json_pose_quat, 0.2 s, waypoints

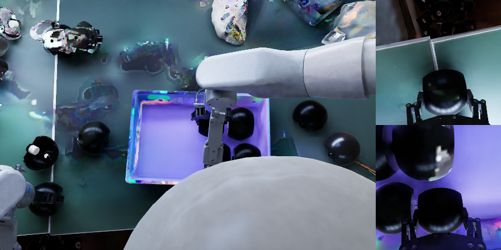R 361 -33 51, 0 0 -100, 8 100 0, 68. L 178 406 42, 1 8 -100, 10 99 8, 70. Camera 110 44 899, 27 -1 -96, -5 -100 0
{"right": {"position": [0.361, -0.033, 0.051], "rotation": [0.002, 0.040, 0.999, 0.001], "gripper": 0.068}, "left": {"position": [0.178, 0.406, 0.042], "rotation": [0.001, 0.051, 0.998, 0.039], "gripper": 0.070}}

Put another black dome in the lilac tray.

{"right": {"position": [0.359, -0.041, 0.049], "rotation": [0.001, 0.039, 0.999, 0.000], "gripper": 0.027}, "left": {"position": [0.179, 0.408, 0.039], "rotation": [-0.001, 0.047, 0.999, 0.001], "gripper": 0.067}}
